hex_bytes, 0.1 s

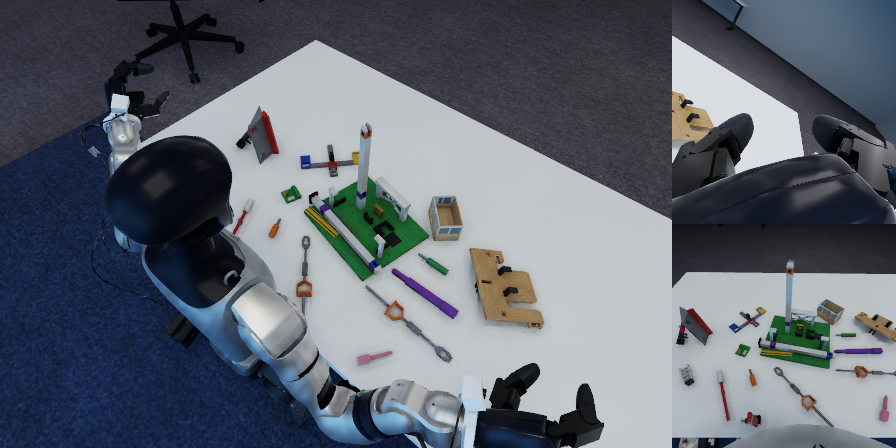R 274 534 142, 69 5 72, 61 -57 -55, 47, tips -15 55 130, -17 112 128, -49 43 59. L -383 540 763, 76 -1 66, -54 -57 62, 46, tips 10 55 128, 11 111 135, 46 40 57. Camera 794, 0 81 58, 100 0 0

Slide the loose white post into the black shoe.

8008008008008008008A18008008008008008008008008007D879F8A088F80A8089F4800800800800800800800800800
